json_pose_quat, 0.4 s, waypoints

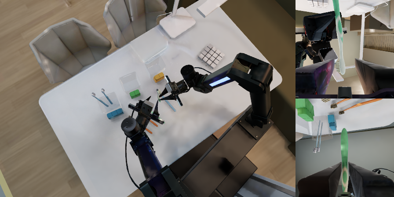R 376 2 201, 27 91 -31, -95 31 9, 11. L 381 50 289, 34 -91 -24, 93 36 -2, 35. Camera 285 172 1032, 16 -14 -98, -67 -74 0
{"right": {"position": [0.376, 0.002, 0.201], "rotation": [0.451, -0.452, 0.672, 0.374], "gripper": 0.011}, "left": {"position": [0.381, 0.050, 0.289], "rotation": [0.502, 0.441, 0.654, -0.355], "gripper": 0.035}}

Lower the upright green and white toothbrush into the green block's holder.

{"right": {"position": [0.378, 0.009, 0.216], "rotation": [0.490, -0.481, 0.612, 0.393], "gripper": 0.000}, "left": {"position": [0.372, 0.045, 0.292], "rotation": [0.493, 0.458, 0.637, -0.376]}}
